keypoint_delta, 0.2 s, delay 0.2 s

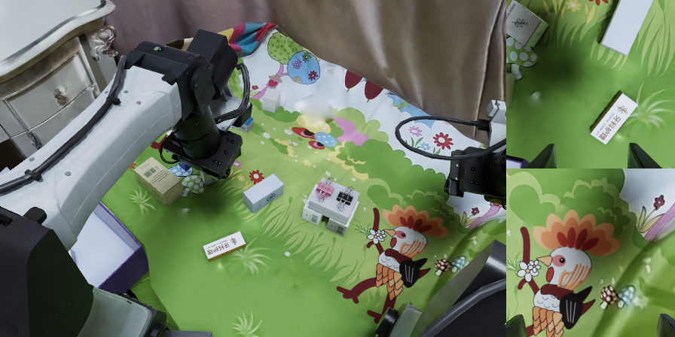R 349 500 329, 7 94 33, 97 1 -23, 71. L -62 505 377, 11 97 21, 88 0 -48, 40. Camera 698, 0 80 60, 100 0 0

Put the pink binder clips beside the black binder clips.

R500500500504500499496500501 L499502494498499497506500494
